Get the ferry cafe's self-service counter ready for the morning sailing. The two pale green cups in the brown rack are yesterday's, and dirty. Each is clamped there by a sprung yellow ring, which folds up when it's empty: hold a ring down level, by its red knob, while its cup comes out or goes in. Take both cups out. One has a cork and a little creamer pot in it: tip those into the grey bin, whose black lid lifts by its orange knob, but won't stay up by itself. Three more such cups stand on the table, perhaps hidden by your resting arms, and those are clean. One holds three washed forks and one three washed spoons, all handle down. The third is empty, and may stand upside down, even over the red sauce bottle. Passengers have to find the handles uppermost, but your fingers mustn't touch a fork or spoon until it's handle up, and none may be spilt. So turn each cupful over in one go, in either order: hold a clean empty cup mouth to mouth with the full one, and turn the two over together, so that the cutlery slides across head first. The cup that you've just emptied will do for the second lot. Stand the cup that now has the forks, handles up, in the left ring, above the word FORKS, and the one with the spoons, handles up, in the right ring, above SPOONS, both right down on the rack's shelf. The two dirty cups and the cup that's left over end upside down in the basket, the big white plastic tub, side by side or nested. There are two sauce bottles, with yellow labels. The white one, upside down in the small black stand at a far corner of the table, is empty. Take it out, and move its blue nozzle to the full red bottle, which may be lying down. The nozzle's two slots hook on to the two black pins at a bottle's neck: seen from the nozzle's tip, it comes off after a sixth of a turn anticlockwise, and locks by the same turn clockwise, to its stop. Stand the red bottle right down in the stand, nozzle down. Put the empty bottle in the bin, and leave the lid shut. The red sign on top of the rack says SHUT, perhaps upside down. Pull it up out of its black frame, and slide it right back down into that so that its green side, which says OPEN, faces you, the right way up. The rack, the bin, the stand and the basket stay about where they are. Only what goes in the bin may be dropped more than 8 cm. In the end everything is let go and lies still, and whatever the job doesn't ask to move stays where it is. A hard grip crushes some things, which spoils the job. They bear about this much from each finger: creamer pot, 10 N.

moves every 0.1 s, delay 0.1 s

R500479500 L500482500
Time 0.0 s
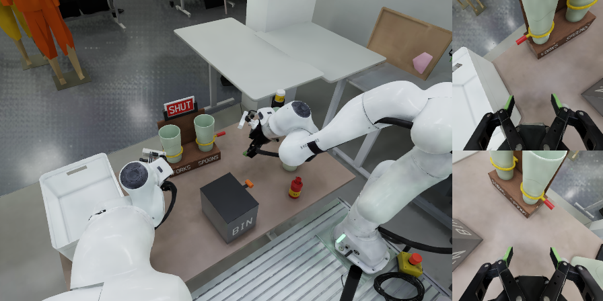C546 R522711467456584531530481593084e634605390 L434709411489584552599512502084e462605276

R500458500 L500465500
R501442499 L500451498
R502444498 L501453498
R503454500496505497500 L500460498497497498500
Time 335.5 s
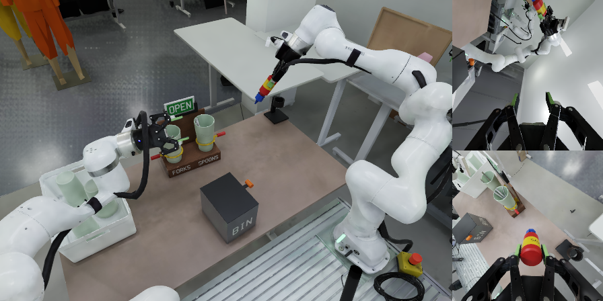C546 R547664518454588495518515597047e669639449 L468651431596474513472424559063e387657304

R514504529503496492490
R515503528502496492490
R514502529502495491490
R514503529503495491490
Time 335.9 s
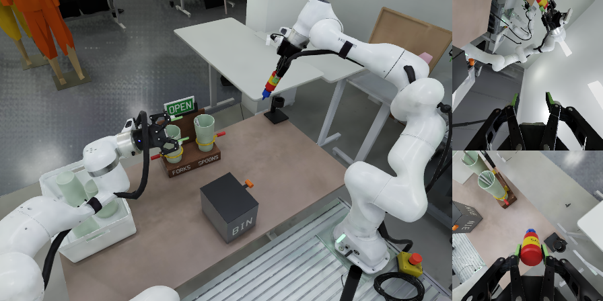C546 R555666532466594496513509599047e659637453 L468651431596474513472424559063e387657304

R514504529503495491490
R515505529502495492490
R515506529502495492490
R514507529502495492490
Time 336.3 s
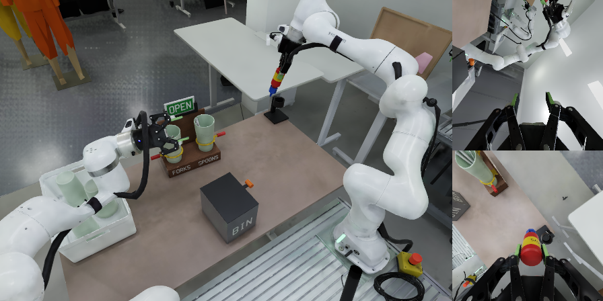C546 R562669545479598497507504600047e649637457 L468651431596474513472424559063e387657304

R513508527502495491490
R507504516501497495490
R505505513501498496490
R508509513501497495490
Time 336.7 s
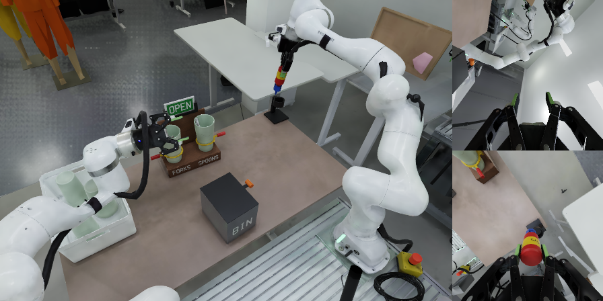C546 R566672552487599498504502600047e640639460 L468651431596474513472424559063e387657304

R509511515501496494490
R500505508500497497490
R500504504501498498490
R502506503501498498490
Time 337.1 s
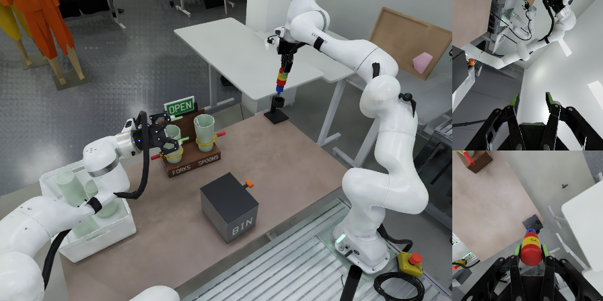C546 R569676557494600499500501600047e636641462 L468651431596474513472424559063e387657304

R502509503501498498490
R500508503501498498490
R500506503
R499505503500498498490
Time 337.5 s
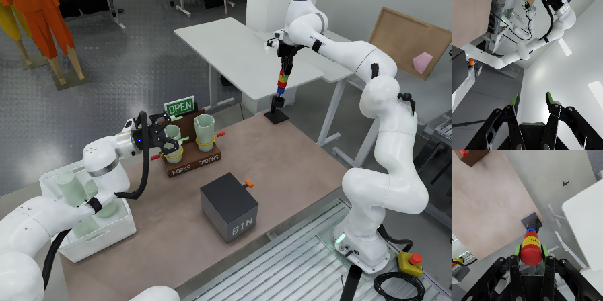C546 R570679558497600499499501600047e635642462 L468651431596474513472424559063e387657304

R499505503
R499505502501499498490
R499502501
hold
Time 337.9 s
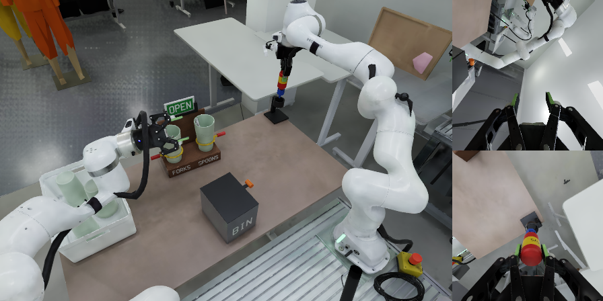C546 R570682559500600500498500600047e634643463 L468651431596474513472424559063e387657304

R500498499
R500498499
R499498499
R499499499
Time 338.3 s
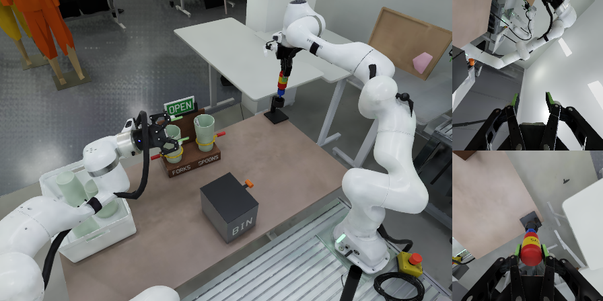C546 R570682559500600500498500600047e635643463 L468651431596474513472424559063e387657304

R499500500
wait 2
R500511502
R499523504499500500490
R499530503
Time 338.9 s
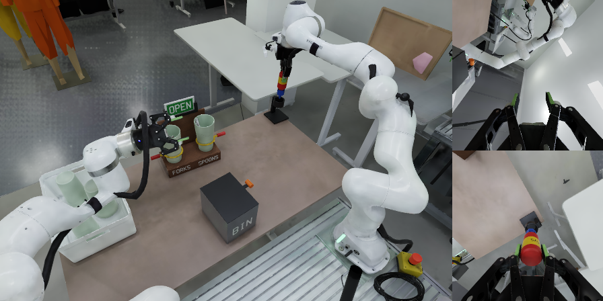C546 R570686559500600500497500600047e636643463 L468651431596474513472424559063e387657304

R499525502
R500515500
R500512499
R499512500
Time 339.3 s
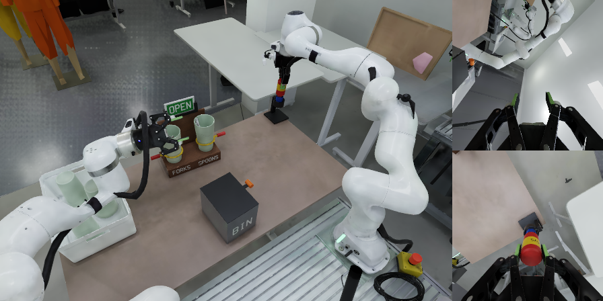C546 R570694560500600499497501600047e639645464 L468651431596474513472424559063e387657304

R499512501
R500509501
R500505500
R500505500
